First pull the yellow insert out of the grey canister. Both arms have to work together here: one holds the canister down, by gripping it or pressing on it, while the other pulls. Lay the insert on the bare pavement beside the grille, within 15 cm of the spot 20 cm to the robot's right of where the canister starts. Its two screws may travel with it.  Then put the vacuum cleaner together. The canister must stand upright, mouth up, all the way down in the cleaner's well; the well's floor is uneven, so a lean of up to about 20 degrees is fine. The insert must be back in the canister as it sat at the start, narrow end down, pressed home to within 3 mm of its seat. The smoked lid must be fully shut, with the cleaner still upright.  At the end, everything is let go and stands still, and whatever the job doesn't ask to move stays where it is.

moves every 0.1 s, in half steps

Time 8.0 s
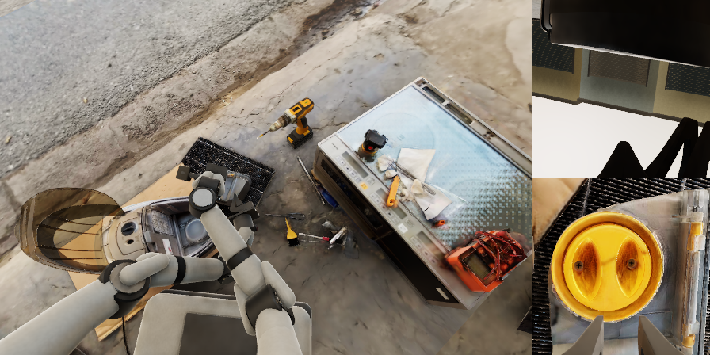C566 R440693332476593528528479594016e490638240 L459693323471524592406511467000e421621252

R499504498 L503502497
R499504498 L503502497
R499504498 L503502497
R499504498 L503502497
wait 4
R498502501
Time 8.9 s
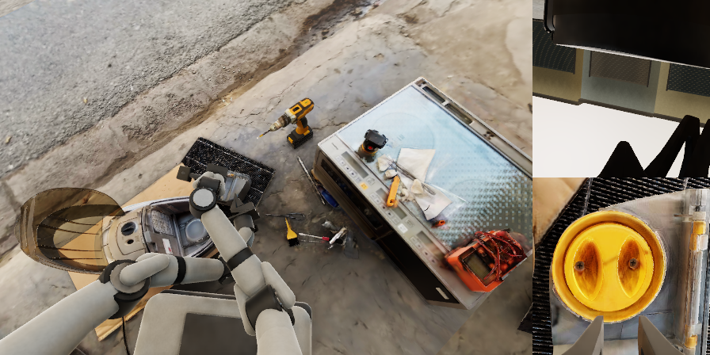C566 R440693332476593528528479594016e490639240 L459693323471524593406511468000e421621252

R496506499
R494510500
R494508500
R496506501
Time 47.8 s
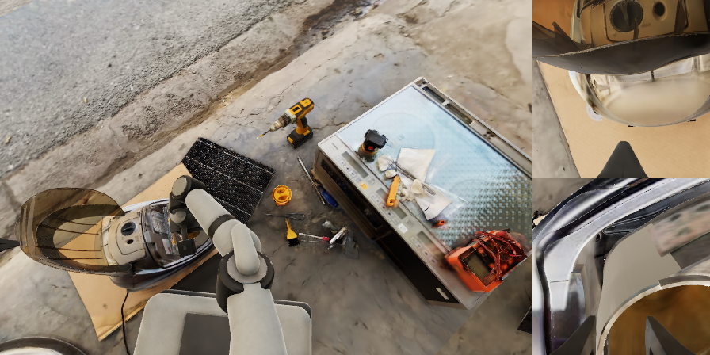C566 R430696295507599488402505482023e482606254 L353629276547584528524519405000e356554183

hold
hold
R496472501
R496442506
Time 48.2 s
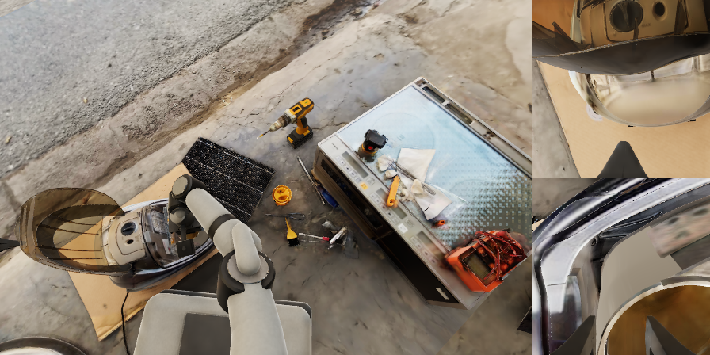C566 R429695294506599486402503482023e483605254 L353629276547584528524519405000e356554183

R499416517503508497500
R502410520507516496500
R518416524508528493500
R539426531510538491500
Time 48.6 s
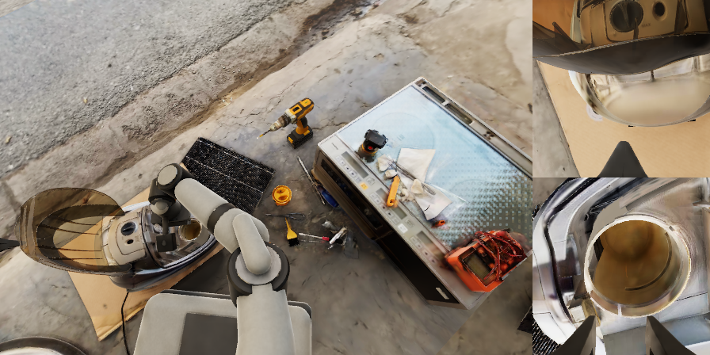C566 R426675297504599488400503496023e490595256 L353629276547584528524519405000e356554183

R566458536510536491500
R581486535508530491500
R578502528504528492500
R574502529504528494500
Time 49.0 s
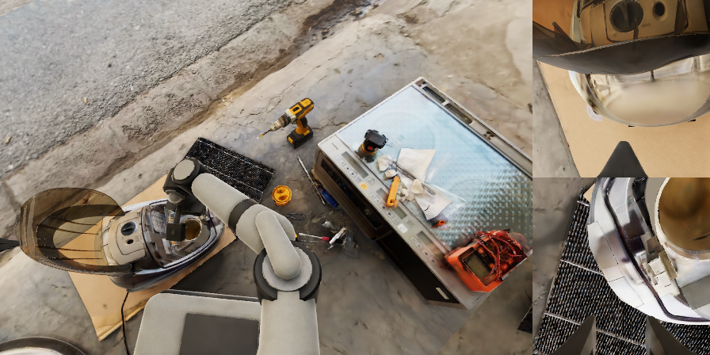C566 R440672303506599492402508518023e500590254 L353629276547584528524519405000e356554183

R568496529506526498500
R568496529506526498500
R574500529505528496500
R577500530507530496500
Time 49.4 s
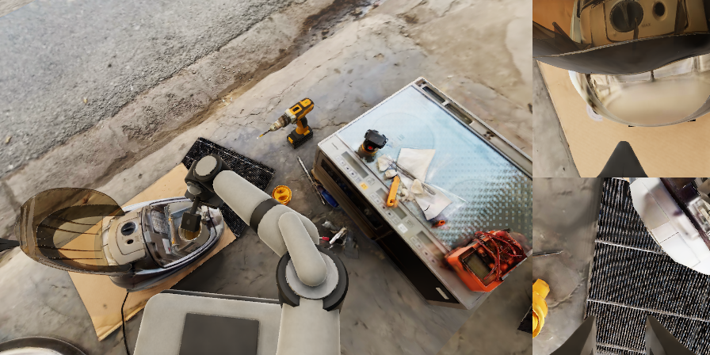C566 R452671309506600495407508536023e508588253 L353629276547584528524519405000e356554183

R572498529505528496500e540500487
R572498527505526496495e538502488
R574500529504528494495
R574502527504528494500
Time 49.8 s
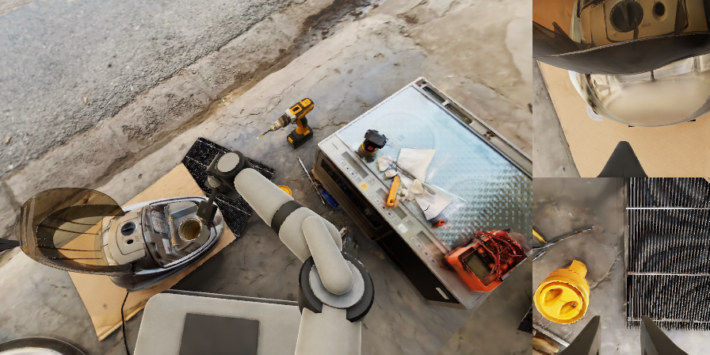C566 R465671314508600497415508552019e514587250 L353629276547584528524519405000e356554183

R573502525505528496500
R574500529505530496500
R574500529505528496500
R570506530506530498500
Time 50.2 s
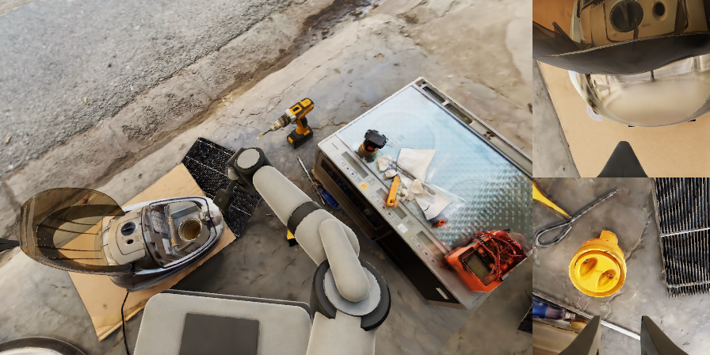C566 R477671319510600499425508565019e518587249 L353629276547584528524519405000e356554183

R570518528508534498500
R554518518506528498500e517518495
R544534513503528497500e511530496
R544550513505534496500
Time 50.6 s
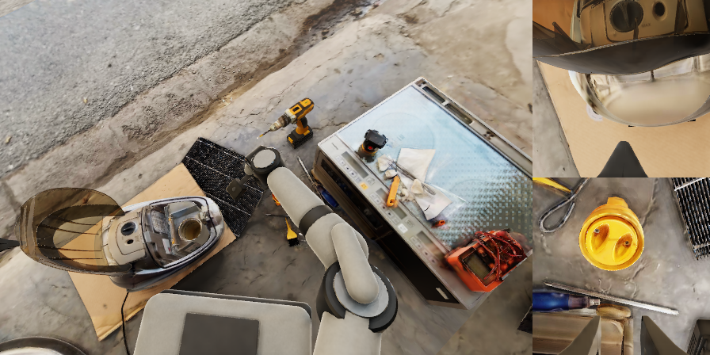C566 R489676325511599502443504582019e520590248 L353629276547584528524519405000e356554183

R534546502501524497500
R517552501503520497500
R509560503505524496500
R506564500506524498500
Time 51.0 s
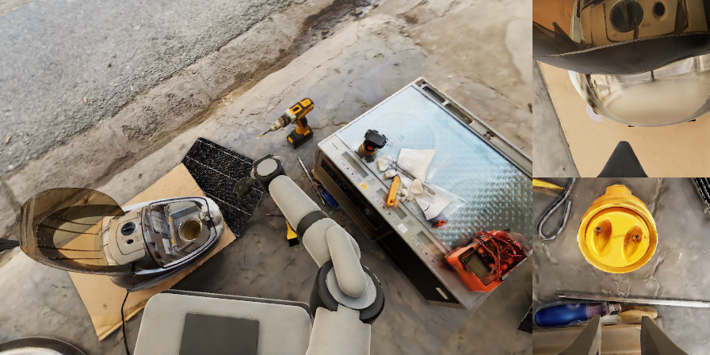C566 R493687326513599503459502591019e518596249 L353629276547584528524519405000e356554183

R505542496502514499500
R506532500501512497500
R506530504503514497500
R502532499502512499500
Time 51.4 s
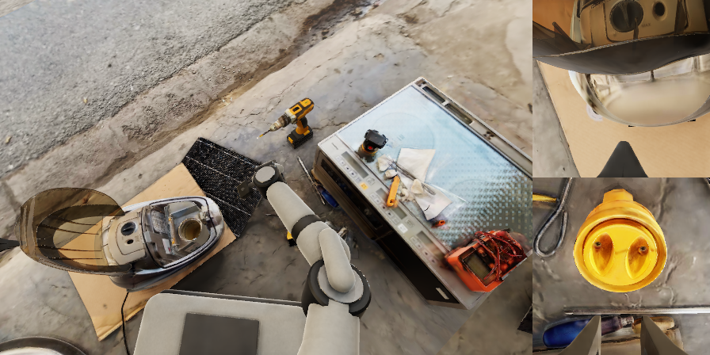C566 R494694326515599503467502594019e516601249 L353629276547584528524519405000e356554183

R501530496502510499500
R505520503502510499500
R503514503502508499500
R503512503501506497500
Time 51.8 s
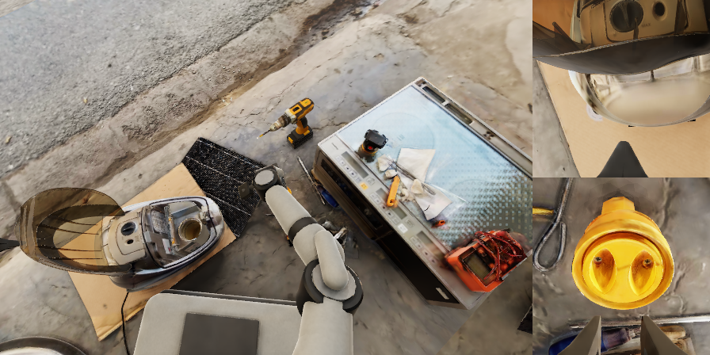C566 R495699326515599503472501596019e514604250 L353629276547584528524519405000e356554183

R503512501
R503512501502506499500
R504512501502506499500
R504510501
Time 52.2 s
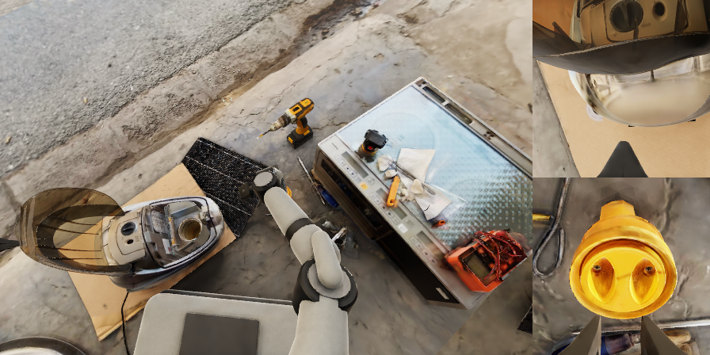C566 R495701326515599503475501597019e513606250 L353629276547584528524519405000e356554183

R504506501
hold
hold
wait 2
R504512501502504499500
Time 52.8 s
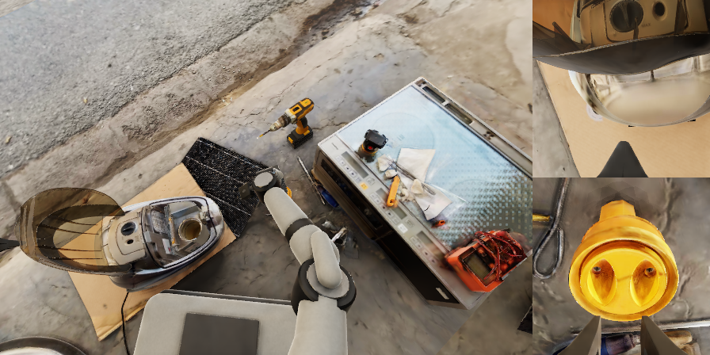C566 R495702326516599503475501597019e512607250 L353629276547584528524519405000e356554183

R504524499
R503532495499504498500
R498532494
R495524497
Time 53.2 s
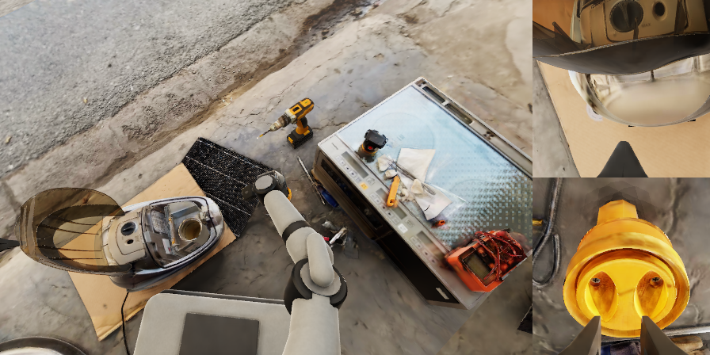C566 R496707326517598504479500598019e509610250 L353629276547584528524519405000e356554183

R497522499
R498522501
R497522499
R495520497
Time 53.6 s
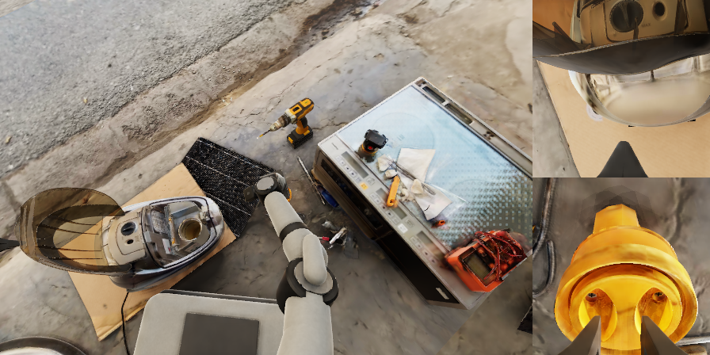C566 R497711326517598504479500598019e507612251 L353629276547584528524519405000e356554183

R495518497
R497516499500500500495
R497514499500500500495
R495508497498498501484
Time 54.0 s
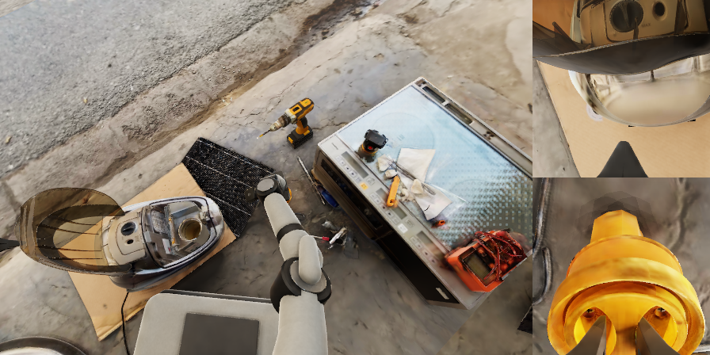C566 R497714326518598504479500598011e504613251 L353629276547584528524519405000e356554183

R495504497498498501486
R497502497498498501493
R497500499498500501493
R499500498498500501493
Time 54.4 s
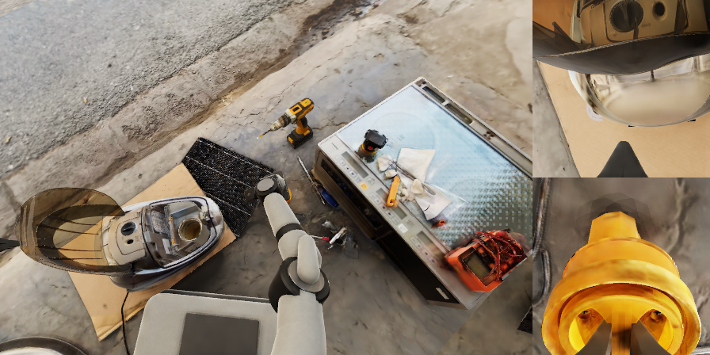C566 R497714326518598504479500598008e504613251 L353629276547584528524519405000e356554183

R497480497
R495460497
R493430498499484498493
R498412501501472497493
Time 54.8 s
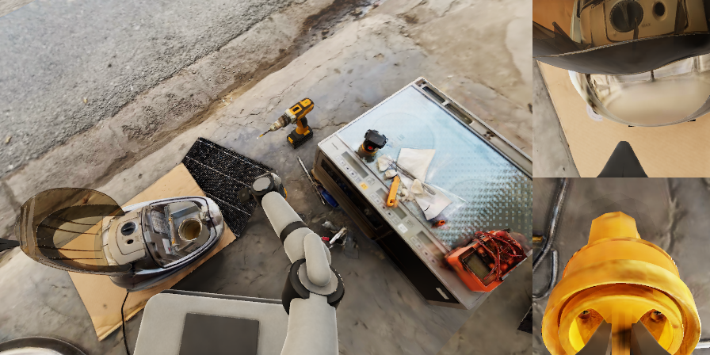C566 R493706325516599505471500596008e510608250 L353629276547584528524519405000e356554183

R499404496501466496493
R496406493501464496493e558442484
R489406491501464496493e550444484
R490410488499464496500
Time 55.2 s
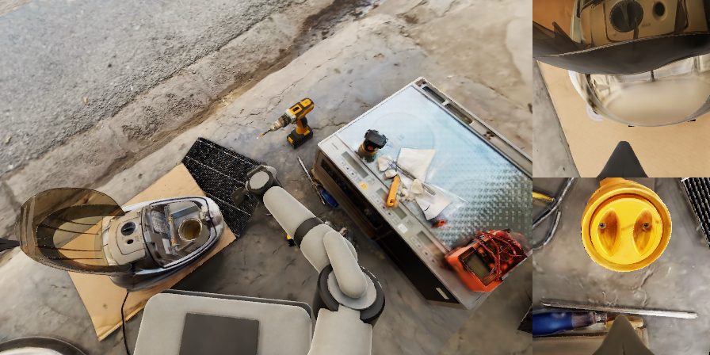C566 R489690324515598510450499587000e520598248 L353629276547584528524519405000e356554183

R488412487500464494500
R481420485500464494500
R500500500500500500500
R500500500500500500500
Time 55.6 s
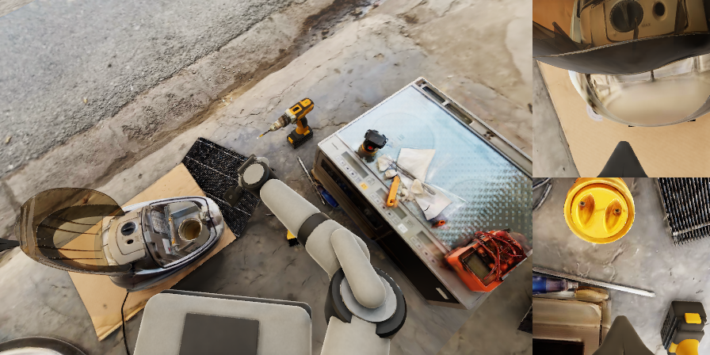C566 R485675325515598516435497576000e523590246 L353629276547584528524519405000e356554183

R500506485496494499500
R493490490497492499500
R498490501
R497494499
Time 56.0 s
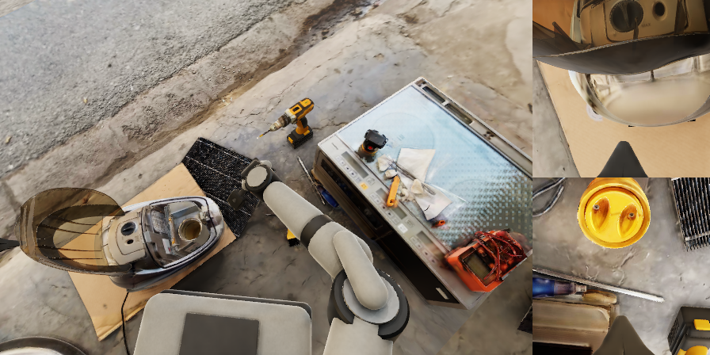C566 R487677323516598514434499576000e524590246 L353629276547584528524519405000e356554183

R497498497
R499498496
R502526499498506501514
R505556503496514501509
R504558501496514501506
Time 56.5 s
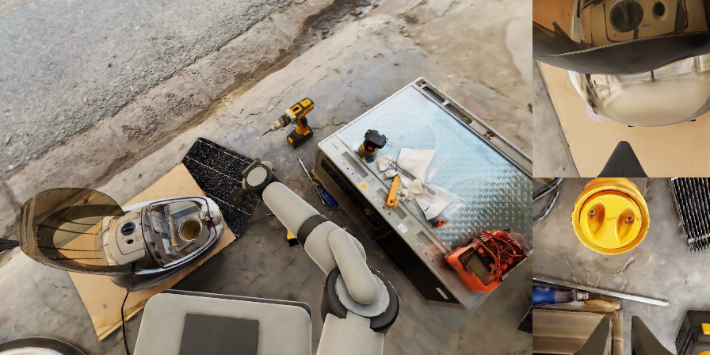C566 R488681324516598513438499578010e522593247 L353629276547584528524519405000e356554183

R503562497497514503506
R503556503499514503507
R504550505499514503505
R499534498498508501500
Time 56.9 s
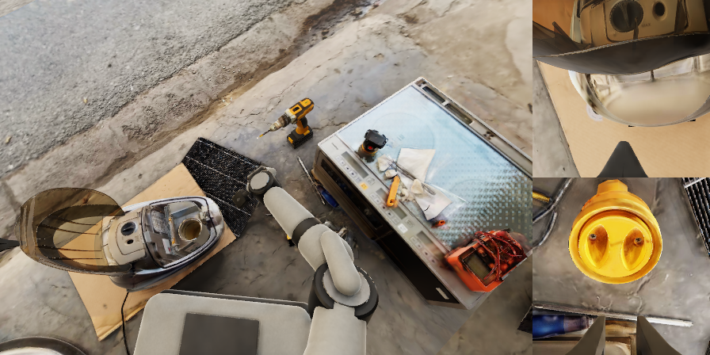C566 R489694324516598510447500585015e518600248 L353629276547584528524519405000e356554183

R497524499498506501500
R499524503501506502500
R503526503501508502500
R503526497498506501500
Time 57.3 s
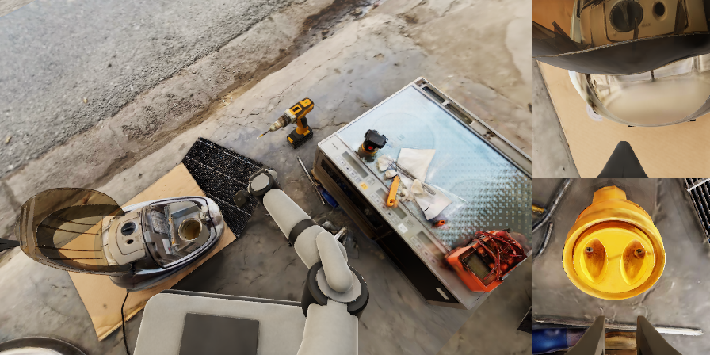C566 R490698325515598509451500587015e516604249 L353629276547584528524519405000e356554183

R499518498
R498512501500502500500
R498512501500504500500
R500512500
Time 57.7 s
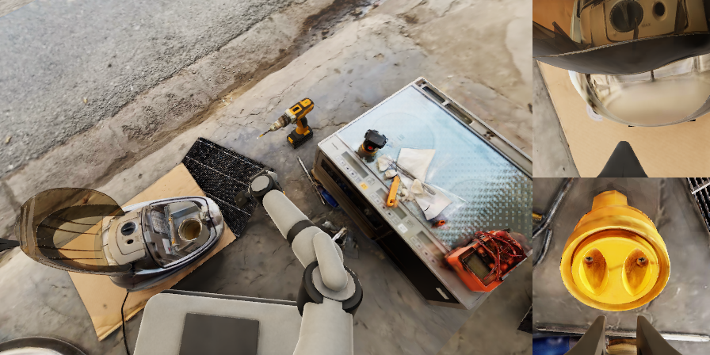C566 R490701325516598509453500588015e514606249 L353629276547584528524519405000e356554183

R500512500498504501500
R500512500
R499508498e501512497
R497504497e505510496
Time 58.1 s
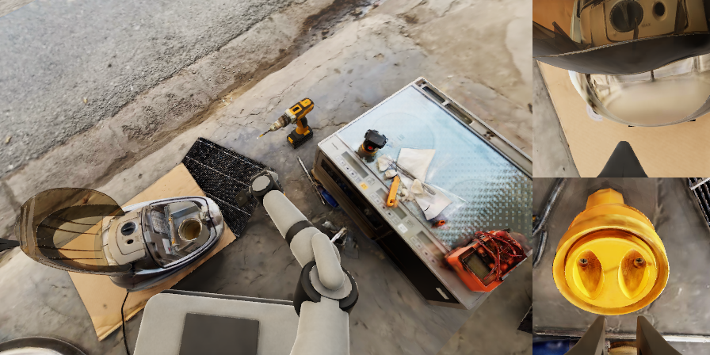C566 R490702326515598509455499589015e513607249 L353629276547584528524519405000e356554183

R498502494
R500502494
R501500496
R501500496
R501500496
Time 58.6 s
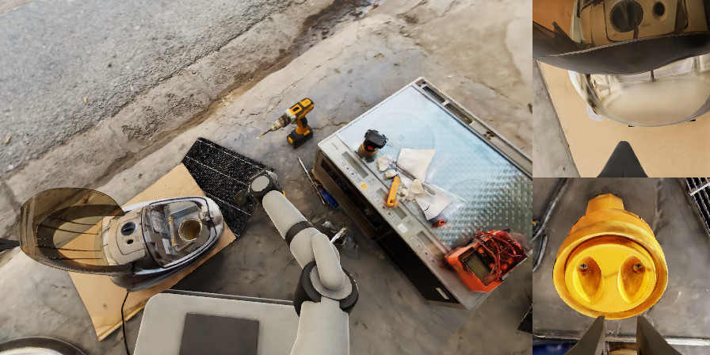C566 R490703326515598508455500589015e514608249 L353629276547584528524519405000e356554183

hold
hold
hold
R503512495
R504526492
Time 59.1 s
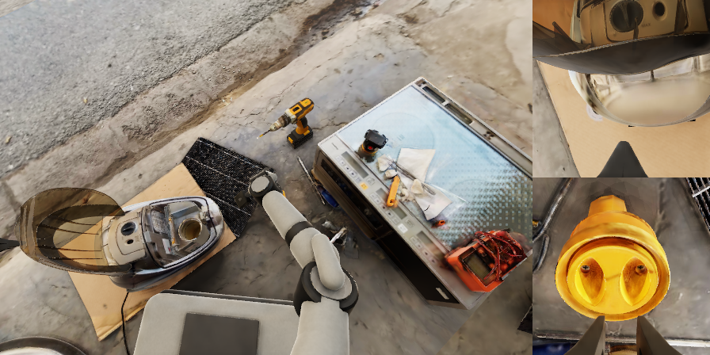C566 R490703325516598508454500589015e513608249 L353629276547584528524519405000e356554183

R506532492500502500505
R507532496500502500505
R499524503
R496520506
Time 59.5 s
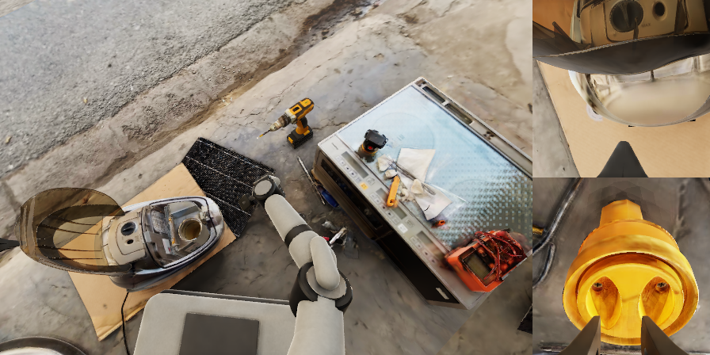C566 R492709324517598507455501589019e512611249 L353629276547584528524519405000e356554183

R497518503
R499516503
R499514503
R499512503
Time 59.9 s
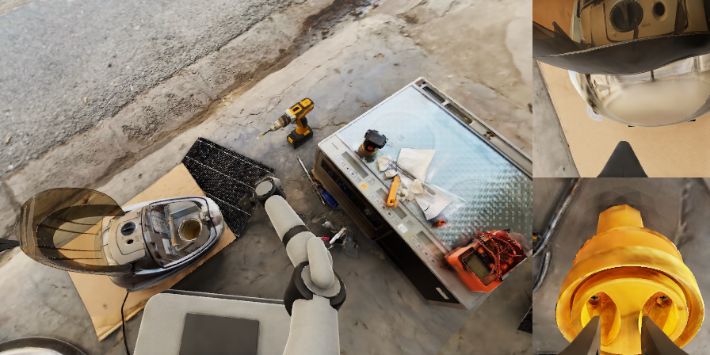C566 R492712324516598507455501589019e510613249 L353629276547584528524519405000e356554183

R499512503
R499514503
R499512503
R496506501
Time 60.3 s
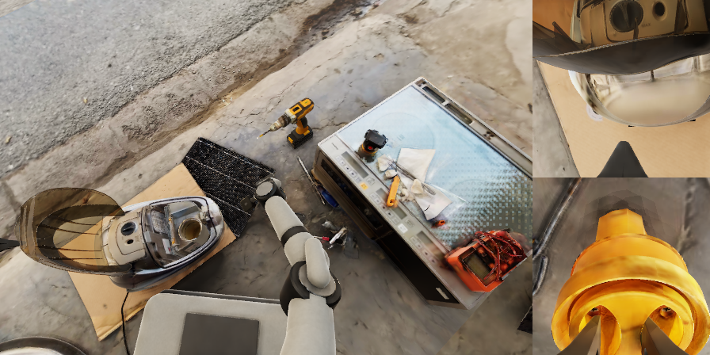C566 R493714325516598507455501589019e508614250 L353629276547584528524519405000e356554183

R497502503
R497500503
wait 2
R498504507500498500494
R495506512498498501494
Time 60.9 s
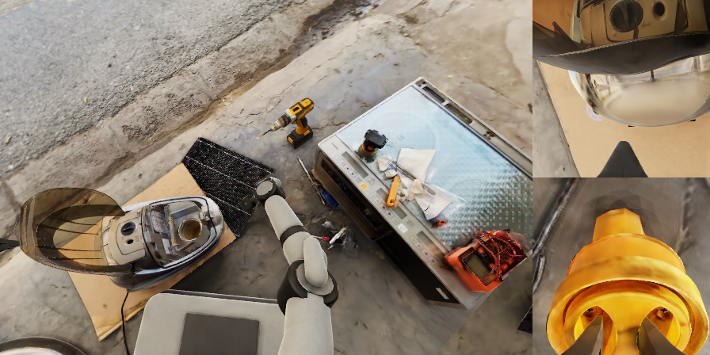C566 R493714325516598507455502589017e507614250 L353629276547584528524519405000e356554183

R492504509499498503483
R490502501501498502487
R496502499501498502492
R498502501501500502492
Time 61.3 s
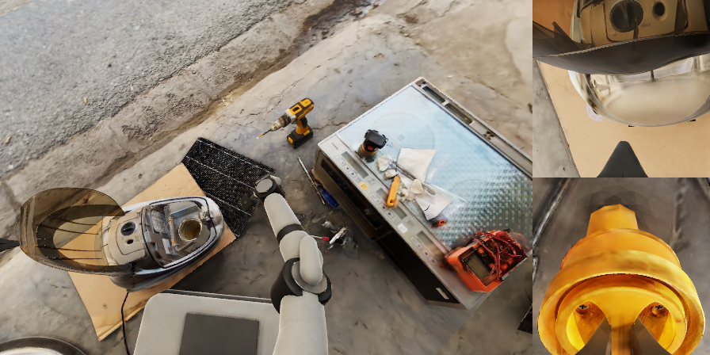C566 R492715326516599506454502589008e505614251 L353629276547584528524519405000e356554183

R498502501500500500492
R497480499
R495458497
R492426501502486499492
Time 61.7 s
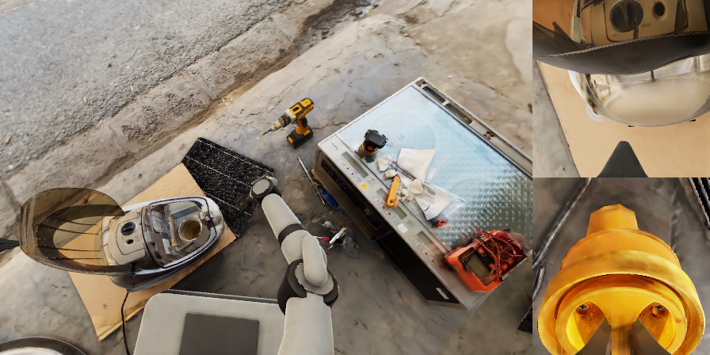C566 R488710324514599506451502587008e509611250 L353629276547584528524519405000e356554183

R501404504505474496492
R503390501504466494492
R494390496503464495492
R490392495503464495492e544440486
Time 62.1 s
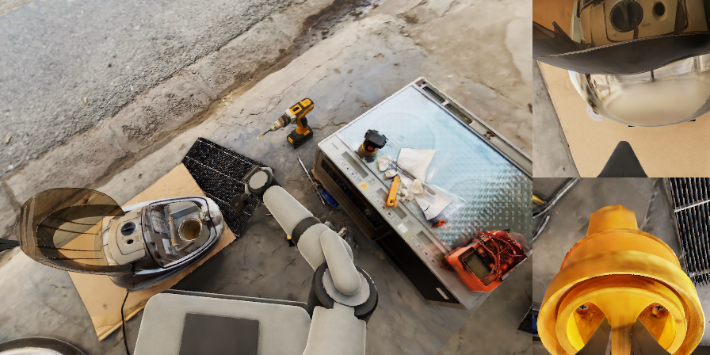C566 R486692324513598511433501575008e518600248 L353629276547584528524519405000e356554183

R486396494503464495492e537446486
R479410488503466497492
R473416488503466497492
R458428482503464495492
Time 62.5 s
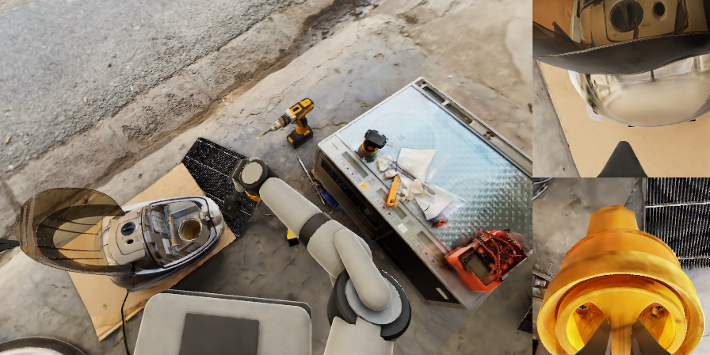C566 R478672321511598517414501552008e524589246 L353629276547584528524519405000e356554183

R450442474501462496492
R444460470501466496492
R443468474501470497492
R455480479501476497492
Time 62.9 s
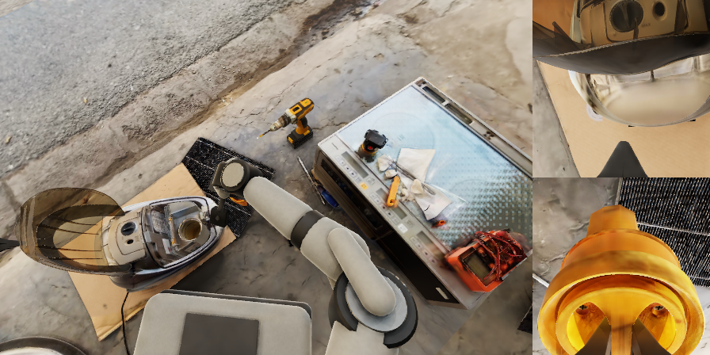C566 R468664316508598520405502531008e523584246 L353629276547584528524519405000e356554183

R451488478501476497492e491506505
R441492473501474497492e488510508
R435498468499476498492
R436498470501476497492
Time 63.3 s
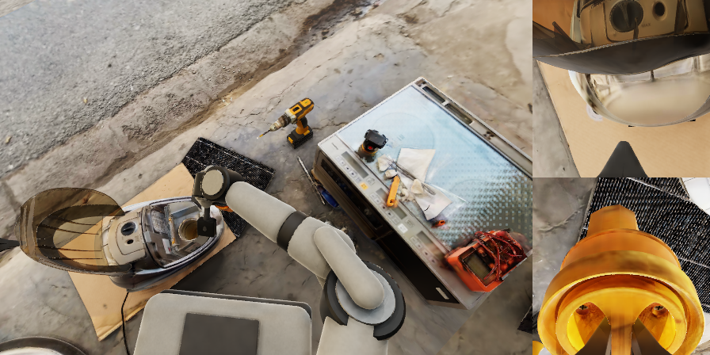C566 R458662311506597521401503517008e521585247 L353629276547584528524519405000e356554183

R436498470501474497492
R433502469501472497492
R431498469501472497492
R431498468501474497492
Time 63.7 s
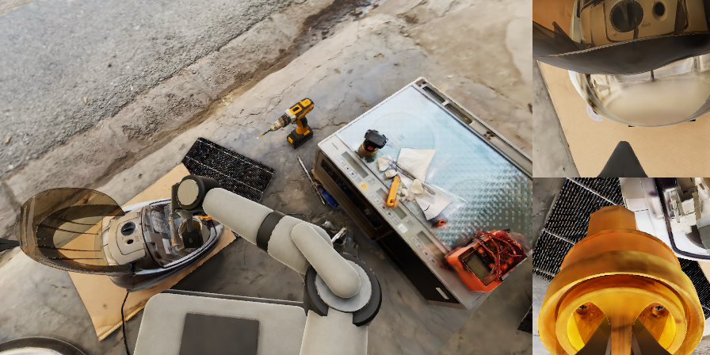C566 R445663306503597523400504499008e515586250 L353629276547584528524519405000e356554183

R433498469501474497492e469518514
R434498471501474497492e468520512
R436502470500476500492
R444500476502478499492
